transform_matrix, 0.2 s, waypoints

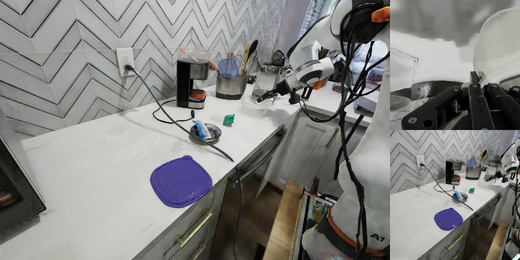R 424 -529 65, 72 4 -69, 11 98 18, 6. Camera 206 432 408, 48 -70 -53, -80 -59 6
matrix: -0.685 0.114 0.720 0.424 0.210 0.977 0.045 -0.529 -0.698 0.182 -0.693 0.065; gripper: 0.006

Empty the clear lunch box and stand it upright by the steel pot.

matrix: -0.672 0.128 0.729 0.419 0.224 0.974 0.036 -0.530 -0.705 0.187 -0.684 0.058; gripper: 0.000
